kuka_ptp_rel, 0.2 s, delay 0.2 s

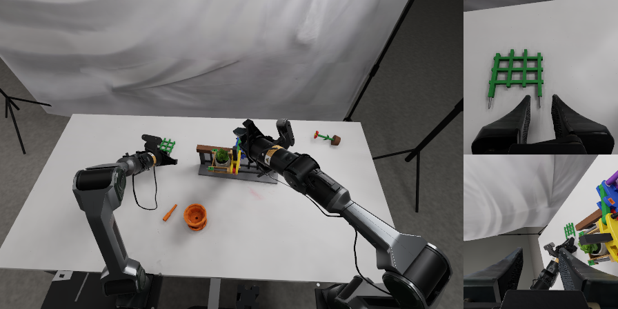R joints 26 85 -74 -7 17 91, 347 12 354, 70 60 -38, -20 -34 -92, 42. L joints 11 121 -62 69 -16 -53, 489 323 43, 69 -15 -71, -19 -98 2, 25. Camera -98 10 910, 57 4 -82, 6 -100 0

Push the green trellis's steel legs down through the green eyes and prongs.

R: PTP_REL {A1 0.11, A2 -0.07, A3 -0.09, A4 -0.70, A5 -0.13, A6 0.74}
R: GRIP(41.1)
L: PTP_REL {A1 -0.03, A2 1.54, A3 -1.26, A4 -1.35, A5 0.00, A6 1.26}
L: GRIP(24.0)
